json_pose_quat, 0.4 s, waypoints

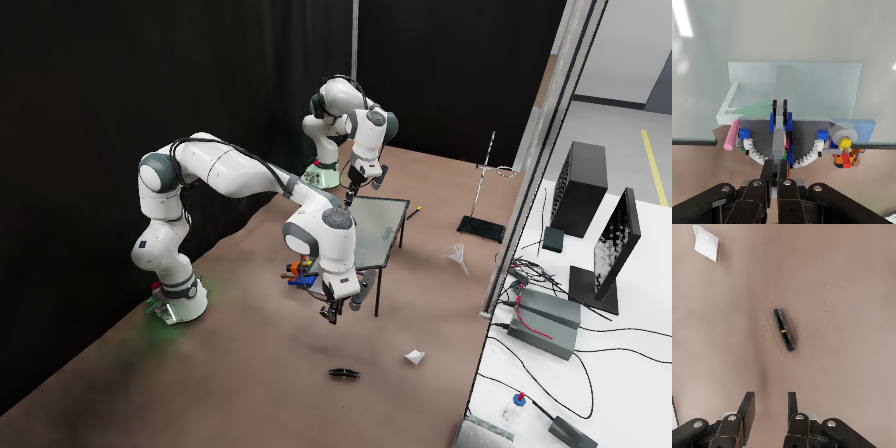R 611 -485 280, -4 4 -100, 3 -100 -4, 30. L 418 -30 337, -24 -4 -97, 18 -98 -1, 7. Camera 954 -1103 1122, -39 70 -60, 88 48 0
{"right": {"position": [0.611, -0.485, 0.280], "rotation": [0.020, -0.999, -0.015, 0.020], "gripper": 0.030}, "left": {"position": [0.418, -0.030, 0.337], "rotation": [0.008, 0.988, 0.088, -0.124], "gripper": 0.007}}

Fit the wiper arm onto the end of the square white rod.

{"left": {"position": [0.421, -0.029, 0.324], "rotation": [0.008, 0.988, 0.087, -0.125], "gripper": 0.000}}
